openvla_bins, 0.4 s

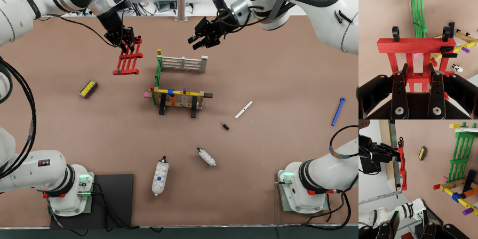R 55 -296 833, -84 42 35, 49 29 82, 41. L -221 -304 926, 34 60 72, 89 5 -45, 37. Camera 1055, 0 -34 -94

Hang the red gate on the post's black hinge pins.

128 128 128 128 128 128 118 187 140 116 117 130 106 0
